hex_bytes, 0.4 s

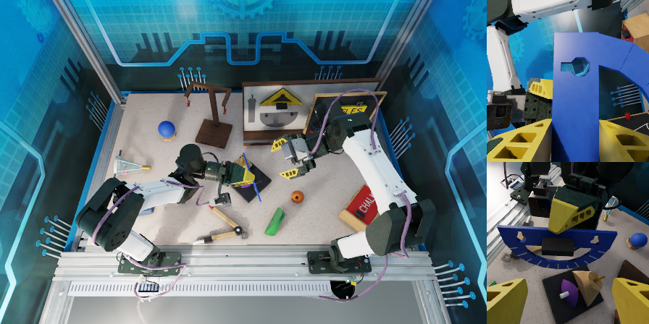R 96 668 383, -86 49 -12, -32 -36 88, 64. L 16 719 356, 98 -1 -21, 8 95 30, 32. Camera 961, -1 87 50, 100 1 0

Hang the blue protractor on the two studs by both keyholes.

7FB7FC7FA8067FC8034E67FF8088067F57F9802C5B
